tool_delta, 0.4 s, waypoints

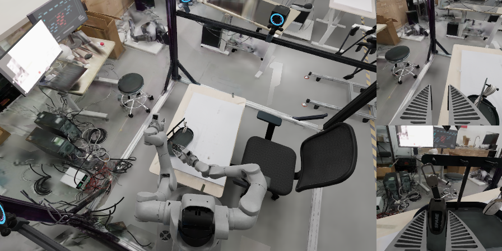R -74 1415 635, -63 40 66, 71 -4 70, 41. L -179 1230 782, 8 64 76, 99 0 -11, 35. Camera 1500, 2 86 51, 100 -2 0

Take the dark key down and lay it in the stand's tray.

R498524496512475455459 L500500500500500500501
